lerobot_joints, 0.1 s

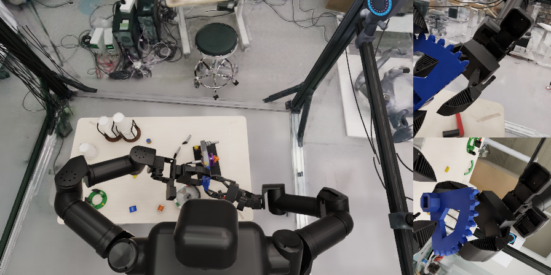R joints 132 -120 -74 -110 -7 -31 -22, 277 -3 168, 36 93 -1, 84 -31 44, 50. L joints 89 124 60 -113 -17 -30 -2, 290 -6 193, -11 -89 -44, -21 46 -86, 89. Camera 48 -5 1288, 38 0 -93, 0 -100 -1
{"right_j1.pos": 132.2, "right_j2.pos": -120.1, "right_j3.pos": -74.1, "right_j4.pos": -110.3, "right_j5.pos": -6.6, "right_j6.pos": -31.0, "right_j7.pos": -21.5, "right_grip.pos": 53, "left_j1.pos": 89.4, "left_j2.pos": 123.9, "left_j3.pos": 60.4, "left_j4.pos": -113.3, "left_j5.pos": -17.4, "left_j6.pos": -30.4, "left_j7.pos": -1.8, "left_grip.pos": 95}

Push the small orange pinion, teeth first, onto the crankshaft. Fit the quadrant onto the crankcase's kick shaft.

{"right_j1.pos": 132.1, "right_j2.pos": -120.3, "right_j3.pos": -74.2, "right_j4.pos": -110.3, "right_j5.pos": -6.8, "right_j6.pos": -30.9, "right_j7.pos": -21.4, "right_grip.pos": 8, "left_j1.pos": 89.4, "left_j2.pos": 123.9, "left_j3.pos": 60.4, "left_j4.pos": -113.2, "left_j5.pos": -17.4, "left_j6.pos": -30.5, "left_j7.pos": -1.9, "left_grip.pos": 51}
